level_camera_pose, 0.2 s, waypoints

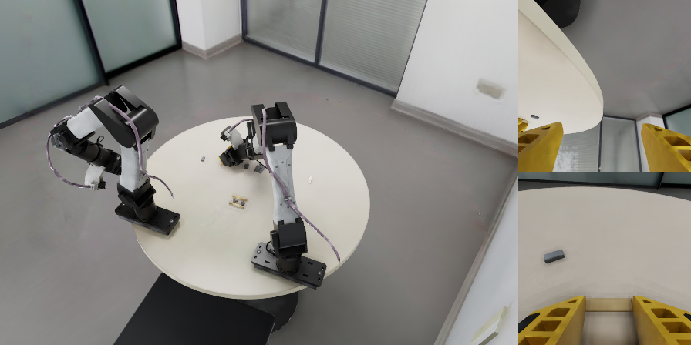R -124 867 985, -73 50 46, 53 0 85, 39. L -463 801 844, 21 86 46, -93 3 37, 68. Camera 877, 0 70 71, 100 0 0
R469717496427550546553500585039 L384700461521586546407503537068

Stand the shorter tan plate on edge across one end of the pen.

R469715497427550546553500585034 L385700461522587545409503540068
